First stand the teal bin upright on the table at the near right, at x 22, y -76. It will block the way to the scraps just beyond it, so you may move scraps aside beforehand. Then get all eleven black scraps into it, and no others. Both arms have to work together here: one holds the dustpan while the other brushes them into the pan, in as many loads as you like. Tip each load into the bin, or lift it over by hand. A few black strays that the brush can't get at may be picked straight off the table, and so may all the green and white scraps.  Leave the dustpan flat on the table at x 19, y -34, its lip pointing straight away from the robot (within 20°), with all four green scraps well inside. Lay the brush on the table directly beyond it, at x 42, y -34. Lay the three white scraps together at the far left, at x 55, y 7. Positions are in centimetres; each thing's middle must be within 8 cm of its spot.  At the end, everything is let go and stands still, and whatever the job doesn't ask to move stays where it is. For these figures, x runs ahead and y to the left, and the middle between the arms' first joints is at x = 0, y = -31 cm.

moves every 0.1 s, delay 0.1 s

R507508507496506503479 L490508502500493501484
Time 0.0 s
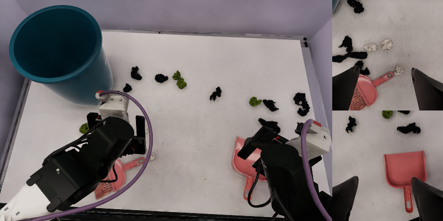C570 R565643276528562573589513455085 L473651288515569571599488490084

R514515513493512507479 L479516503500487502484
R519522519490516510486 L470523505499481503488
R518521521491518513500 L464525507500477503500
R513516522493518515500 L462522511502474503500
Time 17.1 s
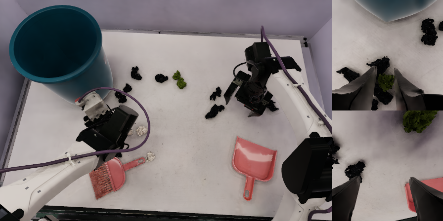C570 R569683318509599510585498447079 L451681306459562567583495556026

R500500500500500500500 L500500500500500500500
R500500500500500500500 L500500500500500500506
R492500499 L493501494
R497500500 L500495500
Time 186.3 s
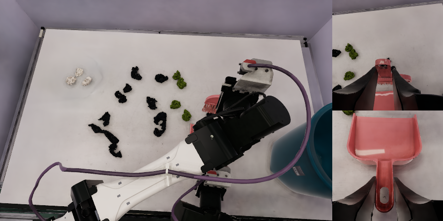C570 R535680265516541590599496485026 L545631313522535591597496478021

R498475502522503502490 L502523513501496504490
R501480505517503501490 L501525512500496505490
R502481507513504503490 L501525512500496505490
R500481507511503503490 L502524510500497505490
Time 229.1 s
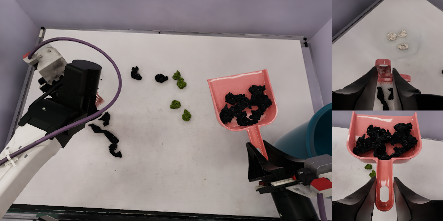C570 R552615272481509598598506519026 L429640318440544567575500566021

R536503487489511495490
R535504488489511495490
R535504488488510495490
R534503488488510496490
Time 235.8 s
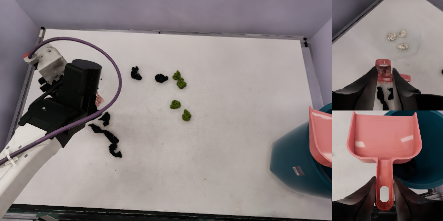C570 R584604252520546587597501477026 L429640318440544567575500566021

R464494510505478500490
R462499508504477500490
R465503506503480500490
R467507506502482499490
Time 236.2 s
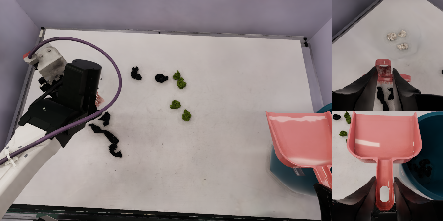C570 R571607252493548588600502507026 L429640318440544567575500566021

R467510506502483499490
R468513506502485499490
R469514506503487499490
R470515507503488499490
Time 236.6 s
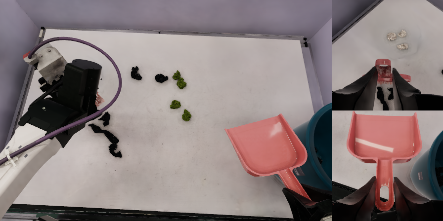C570 R559615251473553581595500531026 L429640318440544567575500566021

R469516507504489500490
R469516508504491500490
R467517507504491501490
R467516508505492501490
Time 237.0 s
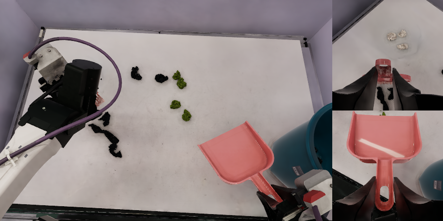C570 R550625250462557573588498547026 L429640318440544567575500566021

R466516509505494502490
R465516508505494502490
R463516508505495503490
R462517508505496503490
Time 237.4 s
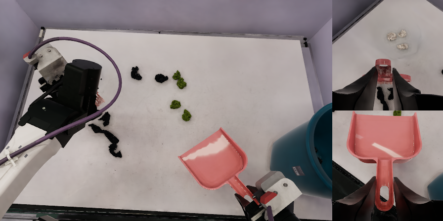C570 R541635249456559568582496557026 L429640318440544567575500566021

R461518508505496503490
R460518508506497503490
R459517508506498504490
R458516508506498506490
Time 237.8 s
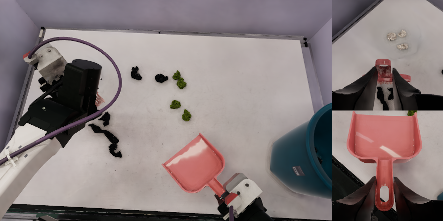C570 R531645248452561563577494564026 L429640318440544567575500566021

R458515507506499507490
R457514507507500508490
R456513506507500509490
R455512507507501510490
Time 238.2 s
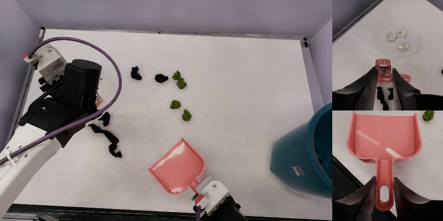C570 R520655247450562561573492568026 L429640318440544567575500566021

R455511508507501511490
R454512507507502512490
R454512506507502513490
R454512505507503515490
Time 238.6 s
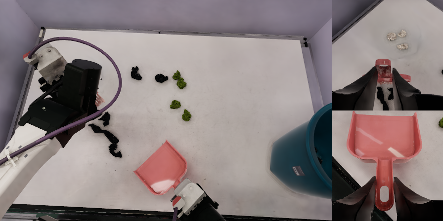C570 R509665247447559561571493570026 L429640318440544567575500566021

R455510505507503515490
R465501506506504514490
R469499507505504514490
R474498508504504513490
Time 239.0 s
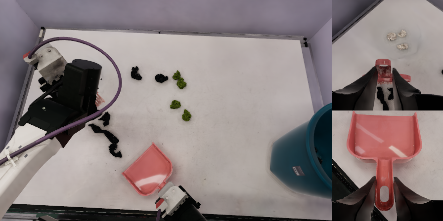C570 R500672247443555562571495570026 L429640318440544567575500566021

R476503507504504511490
R482503505503503508490
R485501504503503506490
R488498505502503506490
